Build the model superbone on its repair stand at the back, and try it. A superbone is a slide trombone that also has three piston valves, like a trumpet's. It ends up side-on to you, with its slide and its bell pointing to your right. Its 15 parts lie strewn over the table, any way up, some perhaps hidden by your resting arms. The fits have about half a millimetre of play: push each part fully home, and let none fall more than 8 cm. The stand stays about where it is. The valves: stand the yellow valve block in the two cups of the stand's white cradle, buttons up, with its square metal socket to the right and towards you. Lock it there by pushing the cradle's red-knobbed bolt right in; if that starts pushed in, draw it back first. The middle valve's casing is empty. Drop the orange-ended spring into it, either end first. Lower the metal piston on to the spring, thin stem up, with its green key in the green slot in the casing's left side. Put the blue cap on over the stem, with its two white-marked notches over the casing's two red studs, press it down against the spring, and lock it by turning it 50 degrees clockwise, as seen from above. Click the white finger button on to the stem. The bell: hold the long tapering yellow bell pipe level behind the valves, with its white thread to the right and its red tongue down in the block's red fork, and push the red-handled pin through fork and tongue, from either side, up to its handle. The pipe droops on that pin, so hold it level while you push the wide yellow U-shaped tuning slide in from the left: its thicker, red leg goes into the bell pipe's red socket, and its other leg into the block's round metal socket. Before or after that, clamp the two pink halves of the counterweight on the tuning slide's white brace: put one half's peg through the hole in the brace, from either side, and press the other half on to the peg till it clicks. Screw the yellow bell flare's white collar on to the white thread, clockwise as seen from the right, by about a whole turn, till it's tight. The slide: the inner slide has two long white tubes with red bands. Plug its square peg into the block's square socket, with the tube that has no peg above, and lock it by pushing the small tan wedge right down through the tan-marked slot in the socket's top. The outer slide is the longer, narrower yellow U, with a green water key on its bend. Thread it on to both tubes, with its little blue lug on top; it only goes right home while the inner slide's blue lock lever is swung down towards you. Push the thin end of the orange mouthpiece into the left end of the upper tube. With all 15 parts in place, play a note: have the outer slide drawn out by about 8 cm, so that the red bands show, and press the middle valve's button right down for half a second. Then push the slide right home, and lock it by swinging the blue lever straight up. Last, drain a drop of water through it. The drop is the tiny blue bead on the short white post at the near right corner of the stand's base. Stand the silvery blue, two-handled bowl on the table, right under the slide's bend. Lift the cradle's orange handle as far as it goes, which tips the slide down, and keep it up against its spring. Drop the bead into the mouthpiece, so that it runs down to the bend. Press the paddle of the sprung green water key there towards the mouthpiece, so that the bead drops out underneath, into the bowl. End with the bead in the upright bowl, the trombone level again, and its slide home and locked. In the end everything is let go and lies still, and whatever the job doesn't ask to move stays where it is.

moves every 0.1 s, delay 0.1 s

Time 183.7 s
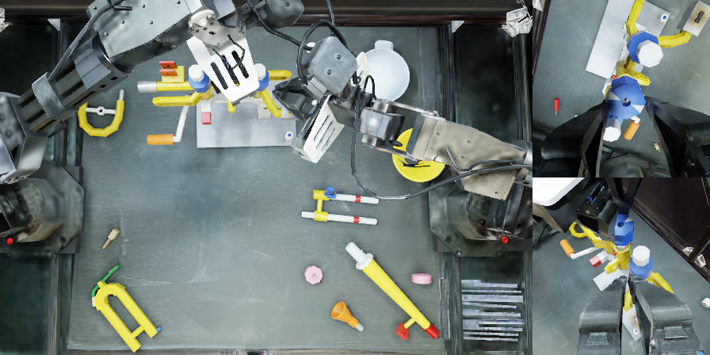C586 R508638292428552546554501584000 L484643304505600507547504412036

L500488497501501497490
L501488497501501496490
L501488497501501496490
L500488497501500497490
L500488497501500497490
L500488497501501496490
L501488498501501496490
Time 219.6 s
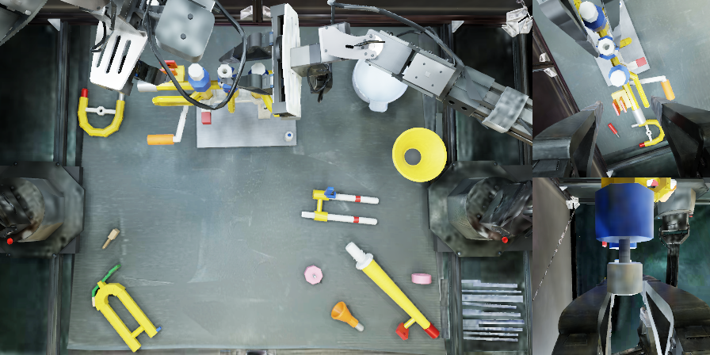C586 R488643301413549497507506400020 L471629304529596499469508405048

R500510503498501497490
R500511504498501497490
R500510504498500497490
R500509503498500497490
R502509503498501496490
R503508504498501496490
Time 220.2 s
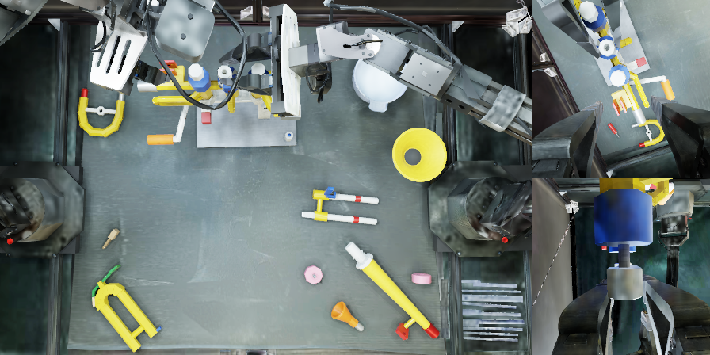C586 R488643301414552497506504400020 L471629304529596499469508405048

R503507503
R504509504
R502508505
R502508507
R502507504
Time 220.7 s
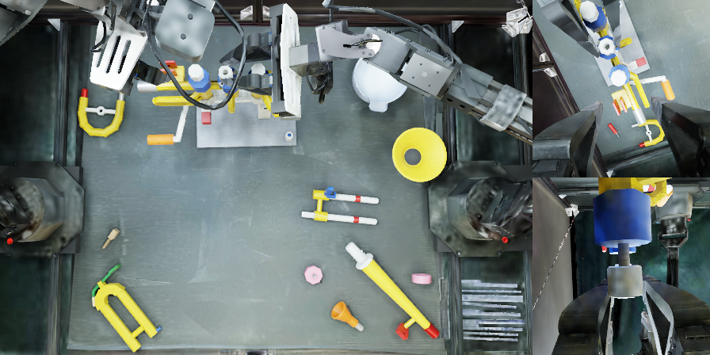C586 R488643300415553496507503400020 L471629304529596499469508405048

R503508503
R502508502
R501509502
R500509503
R499509503
R500509504
R500509505
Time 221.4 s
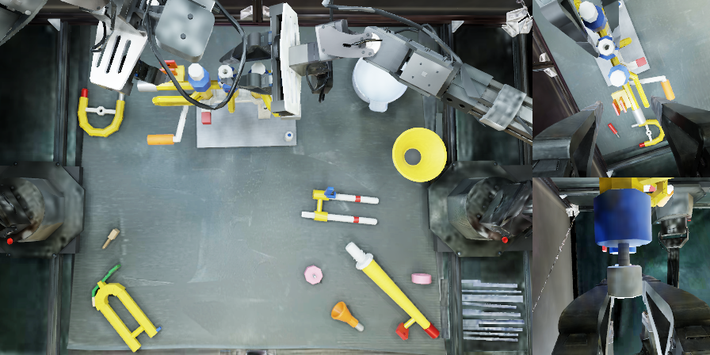C586 R488644301415553496507504400020 L471629304529596499469508405048

R502508505
R503508506
R502509504
R502510503
R502512503
R501513503
R501515503
R502518503
R502519503
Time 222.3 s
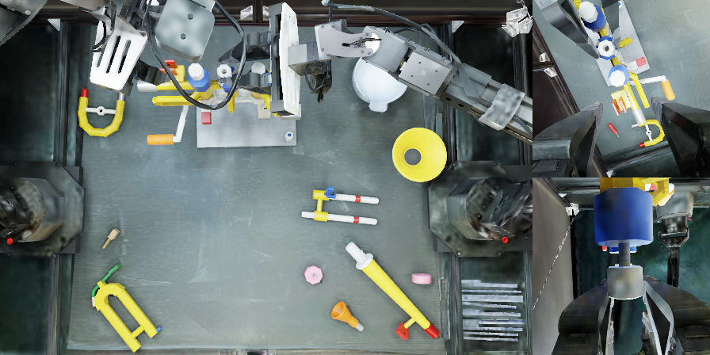C586 R488643301415552496507504400020 L471629304529596499469508405048

R502520503
R503522504
R503523503499500497490
R503526503499500497490
R504527503498501496490
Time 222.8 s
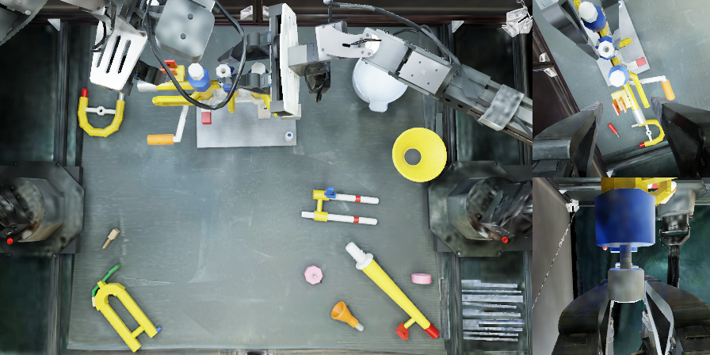C586 R488644301413550497507505400020 L471629304529596499469508405048

R504529503498501496490
R504531502498500495490
R504531503498500494490
R500500500500500500490
hold
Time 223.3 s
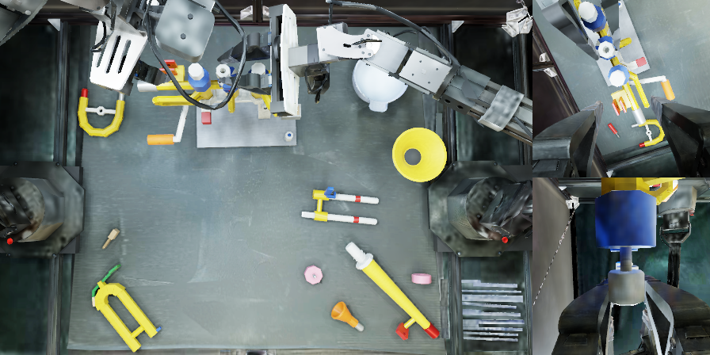C586 R487643301412548497506505400020 L471629304529596499469508405048

R501503501
R500504501
R501505501
R501507501
R502508501499500498490
R502510502
R503510502
R503509503
R504510502498501497490
R505509502498501497490
R505509502498501497490
R504509502499500497490
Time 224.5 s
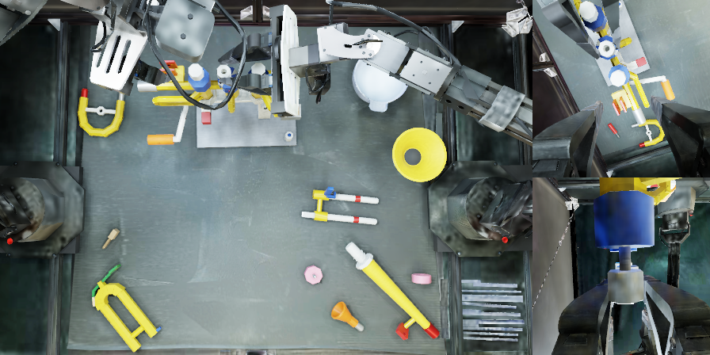C586 R488644301413549497506504400020 L471629304529596499469508405048

R503509504499500497490
R503509507498501497490
R503509507499501497490
R504509506
R505510505
